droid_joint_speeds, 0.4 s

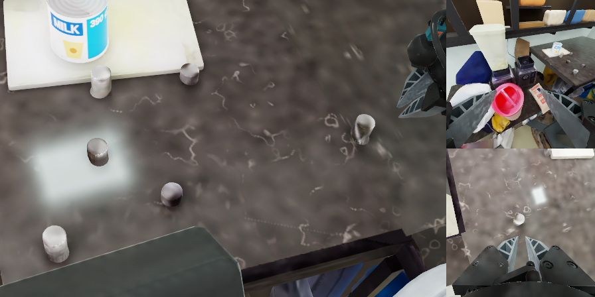R joints -130 -6 122 -87 13 7 72, 348 -473 62, 20 23 -95, 94 -32 12, 13. L joints -2 54 5 -128 -62 25 -45, 255 393 204, 75 -33 -58, -40 -91 0, 83. Camera -3 6 692, 47 -32 -82, -38 -92 13

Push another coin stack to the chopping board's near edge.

[-0.07, 0.09, -0.18, 0.01, 0.13, -0.04, -0.25, 0.86, 0.00, 0.00, 0.00, 0.00, 0.00, 0.00, 0.00, 0.00]
